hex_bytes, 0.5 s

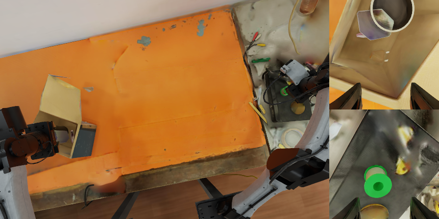R 463 780 184, 11 98 18, 75 -20 63, 50. L -373 695 10, -6 98 19, -17 -19 97, 50. Camera 890, -2 99 13, 100 2 0

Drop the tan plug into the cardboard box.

done
